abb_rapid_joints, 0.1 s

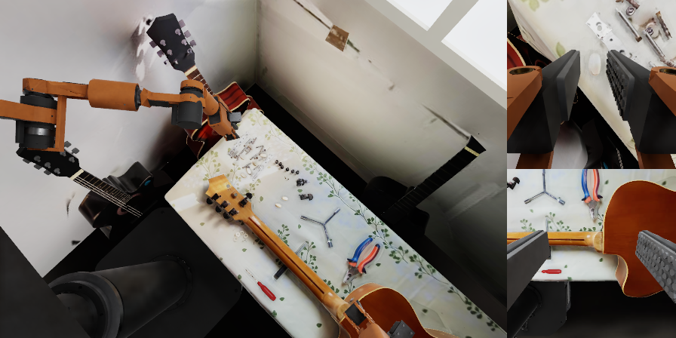R joints 123 -67 -83 -115 29 134 8, 377 -401 311, 24 2 -97, -1 -100 -2, 72. L joints -110 -91 141 -65 -12 66 -11, 528 155 29, 20 -14 -97, -60 -80 -1, 22. Camera 318 -137 979, 17 17 -97, 70 -71 0
T_ROB_R: MoveAbsJ [122.5,-67.0,-83.3,-115.4,29.1,134.0,7.5], vmax, fine, tool0;
T_ROB_R: g_MoveTo 72.0;
T_ROB_L: MoveAbsJ [-110.1,-91.4,140.8,-65.5,-11.9,66.3,-10.5], vmax, fine, tool0;
T_ROB_L: g_MoveTo 22.4;

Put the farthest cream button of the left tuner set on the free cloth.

T_ROB_L: MoveAbsJ [-110.5,-91.8,141.0,-64.5,-11.8,66.1,-10.3], vmax, fine, tool0;
T_ROB_L: g_MoveTo 23.6;
